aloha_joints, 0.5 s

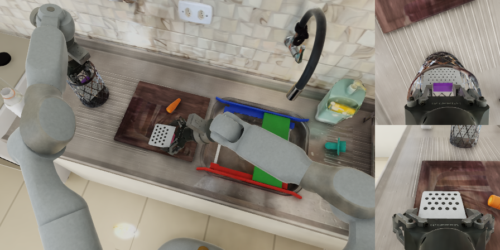R joints 17 88 -76 68 71 -23 -25, 488 282 141, 1 73 -69, 100 -1 0, 101. L joints 141 50 -50 -23 -42 -44 73, 596 629 225, 4 10 -99, -94 33 -1, 40. Camera 173 102 1025, 40 11 -91, 27 -96 0
[2.461, 0.867, -0.873, -0.399, -0.736, -0.770, 1.278, 0.39, 0.295, 1.531, -1.334, 1.184, 1.241, -0.394, -0.445, 1.00]

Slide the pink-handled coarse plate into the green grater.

[2.461, 0.867, -0.873, -0.399, -0.736, -0.770, 1.278, 0.54, 0.295, 1.532, -1.334, 1.184, 1.241, -0.394, -0.444, 0.50]
